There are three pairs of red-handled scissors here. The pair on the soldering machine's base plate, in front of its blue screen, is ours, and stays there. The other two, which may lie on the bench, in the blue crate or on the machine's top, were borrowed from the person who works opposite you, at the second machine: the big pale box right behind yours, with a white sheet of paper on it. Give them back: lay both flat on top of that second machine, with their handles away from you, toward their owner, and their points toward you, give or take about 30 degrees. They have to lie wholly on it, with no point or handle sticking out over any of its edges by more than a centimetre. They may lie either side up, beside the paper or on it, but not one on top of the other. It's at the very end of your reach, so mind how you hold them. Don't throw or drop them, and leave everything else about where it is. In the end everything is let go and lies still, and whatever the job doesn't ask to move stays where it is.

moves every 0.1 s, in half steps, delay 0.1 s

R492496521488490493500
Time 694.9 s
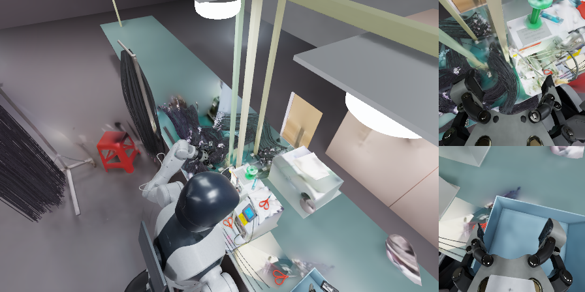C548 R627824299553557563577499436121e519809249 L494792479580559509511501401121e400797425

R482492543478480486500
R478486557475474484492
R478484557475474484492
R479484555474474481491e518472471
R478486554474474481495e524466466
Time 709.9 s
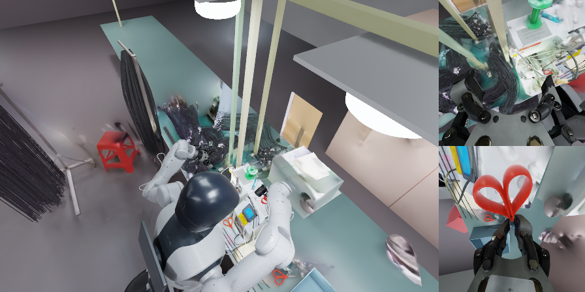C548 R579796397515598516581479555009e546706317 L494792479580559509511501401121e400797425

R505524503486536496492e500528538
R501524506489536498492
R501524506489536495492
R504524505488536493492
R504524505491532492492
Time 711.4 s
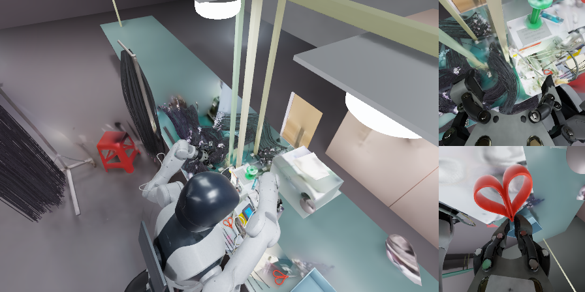C548 R581806398528595485596472501009e542722336 L494792479580559509511501401121e400797425

R499510497
R500514496
R500516496500498500492
R502516497
R502516497
R500516496
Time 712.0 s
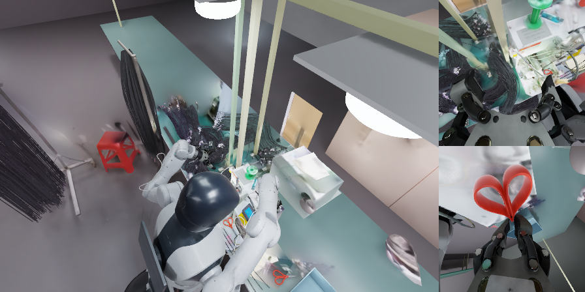C548 R581810398528595485596472502009e543723336 L494792479580559509511501401121e400797425

R499512497
R501506498
Re509504494
Re509504494
hold
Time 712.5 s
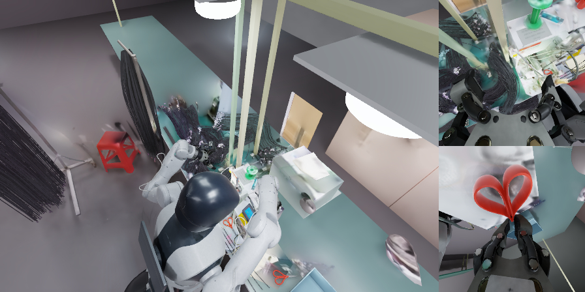C548 R581811398528595485596472502009e543723336 L494792479580559509511501401121e400797425

hold
R500500500500498500514
R500498500500498500512
R502498501500498500510
hold
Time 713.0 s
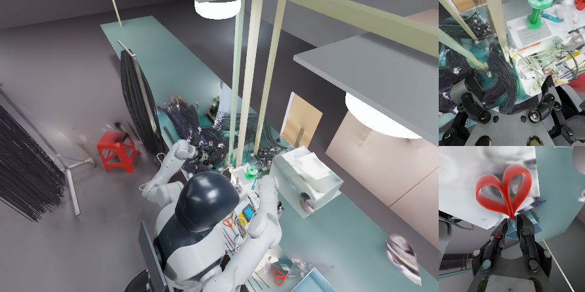C548 R581811397528595485596472503020e544723335 L494792479580559509511501401121e400797425

hold
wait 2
R500498496516496505500
R501496491530492509500
R506488483535494512500
R505490482535494512500
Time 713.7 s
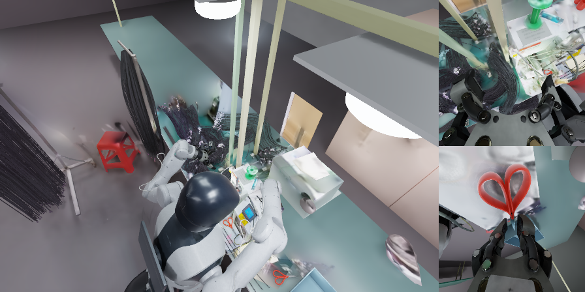C548 R581811397523597503597477503020e549719325 L494792479580559509511501401121e400797425

R505492482536494511500
R502494482535492512500e547494402
R502494485535492512500e546508404
R499498487538494515500
R497502486536494513500
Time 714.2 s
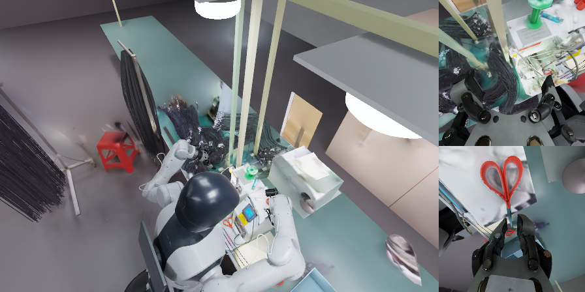C548 R582809395511591539599486505020e559717302 L494792479580559509511501401121e400797425

R500504486535494512500
R500506488535494512500
R499506487535494512500
R499506487536494511500
R499508490536496511500e520556430
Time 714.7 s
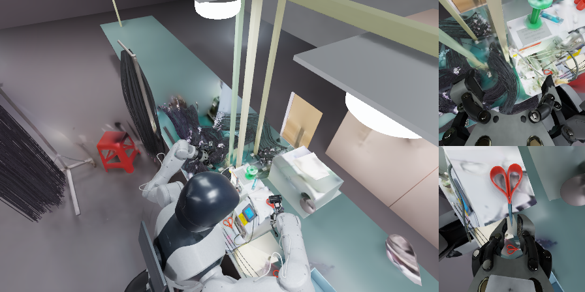C548 R582808394501577564599492508020e565723286 L494792479580559509511501401121e400797425

R499510490535496512500e519562436
R498508492536496513500
R499506490536496511500
R498508492536494511500
R498510492536494511500
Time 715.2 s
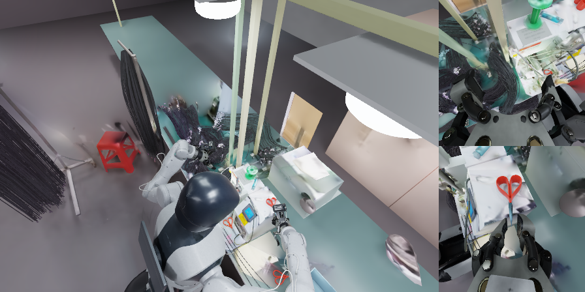C548 R582808393491551585599497512020e568736274 L494792479580559509511501401121e400797425

R504512490534496510500
R502510489535498508500
R503510492537498509500e502566485
R500510493521498508500e501546491
R503512495504500505500
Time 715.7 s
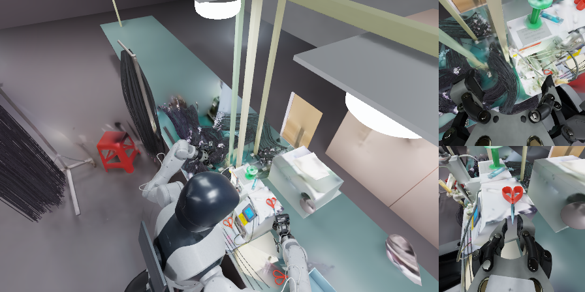C548 R582810391486524596599500515020e569747270 L494792479580559509511501401121e400797425

hold
hold
hold
hold
R497500501500500500480
